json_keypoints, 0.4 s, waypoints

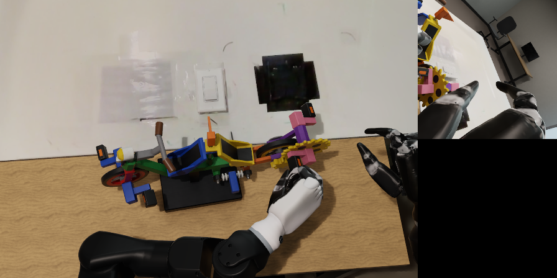R 408 -270 326, 72 68 -15, 49 -34 80, 21, tips 15 89 169, 14 128 188, 6 91 124, -8 97 116, -31 110 118. L 404 -180 193, 88 -12 -46, 6 -94 35, 23, tips -12 97 163, -12 145 169, -3 110 116, 11 112 111, 35 114 109. Camera 139 15 1118, 35 -4 -94, -12 -99 0
{"right": {"points": [321.4, -351.3, 344.1, 397.8, -263.2, 309.3, 417.9, -277.2, 341.7], "thumb": [14.7, 89.1, 168.6], "index": [13.5, 127.8, 188.1], "middle": [6.2, 91.4, 123.9], "ring": [-8.5, 96.9, 116.3], "little": [-30.5, 110.3, 118.3]}, "left": {"points": [298.8, -166.0, 248.5, 405.6, -200.0, 200.6, 403.2, -160.1, 185.8], "thumb": [-11.6, 97.5, 162.6], "index": [-12.1, 144.9, 169.2], "middle": [-3.3, 110.4, 115.7], "ring": [10.9, 112.1, 111.1], "little": [34.5, 113.6, 109.3]}}

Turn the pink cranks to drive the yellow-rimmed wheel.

{"right": {"points": [321.5, -351.4, 344.1, 397.2, -262.9, 308.0, 418.8, -277.9, 342.9], "thumb": [14.5, 89.9, 168.2], "index": [13.5, 127.2, 187.9]}, "left": {"points": [300.4, -185.3, 263.7, 406.4, -209.6, 212.1, 405.4, -190.9, 205.1], "thumb": [-11.6, 97.4, 162.6]}}
